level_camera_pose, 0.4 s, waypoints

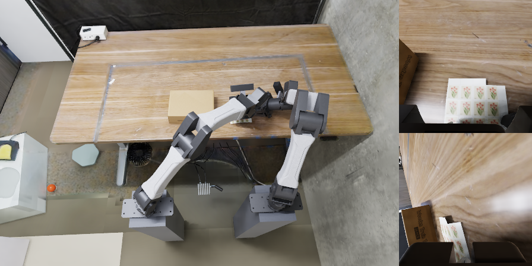R 216 939 599, -77 55 31, 51 83 -22, 0. L 155 928 583, -8 75 65, 99 1 11, 42. Camera 952, -2 88 47, 100 2 0
R554735400423555531551583478000 L539732396492575565599501511042

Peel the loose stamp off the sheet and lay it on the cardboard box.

R554738399425559530554581476000 L538735394492576565599501511042
